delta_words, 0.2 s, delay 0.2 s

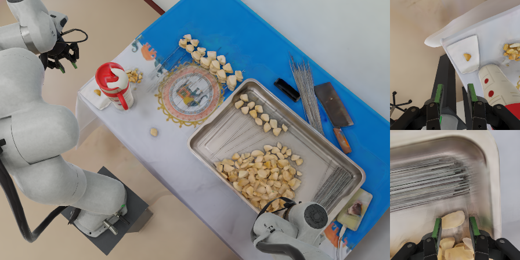R 333 1344 18, -1 100 -1, -79 -2 -61, 45. L -460 1166 554, 7 98 -16, 92 0 39, 41. Camera 1363, 0 97 26, 100 0 0

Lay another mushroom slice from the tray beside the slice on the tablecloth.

R right 5 down 7 away 5 tipaway 1 open 1 L open 1
